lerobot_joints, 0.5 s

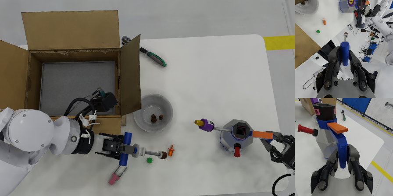R joints -62 -14 35 -83 -51 -15 -46, 368 -351 135, 70 67 -25, 72 -68 16, 17. L joints 18 -41 -41 -105 -24 24 -73, 345 60 299, -16 -77 -62, -18 -60 78, 19. Camera 302 16 970, 24 -2 -97, -6 -100 0
{"right_j1.pos": -62.1, "right_j2.pos": -13.8, "right_j3.pos": 34.9, "right_j4.pos": -83.1, "right_j5.pos": -51.1, "right_j6.pos": -14.6, "right_j7.pos": -46.0, "right_grip.pos": 16, "left_j1.pos": 18.1, "left_j2.pos": -41.3, "left_j3.pos": -40.7, "left_j4.pos": -105.4, "left_j5.pos": -24.5, "left_j6.pos": 24.1, "left_j7.pos": -72.8, "left_grip.pos": 17}

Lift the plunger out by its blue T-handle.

{"right_j1.pos": -58.5, "right_j2.pos": -29.4, "right_j3.pos": 33.6, "right_j4.pos": -59.2, "right_j5.pos": -57.3, "right_j6.pos": -24.1, "right_j7.pos": -62.6, "right_grip.pos": 0, "left_j1.pos": 40.8, "left_j2.pos": -19.0, "left_j3.pos": -54.0, "left_j4.pos": -105.0, "left_j5.pos": -51.9, "left_j6.pos": 6.5, "left_j7.pos": -72.2, "left_grip.pos": 0}
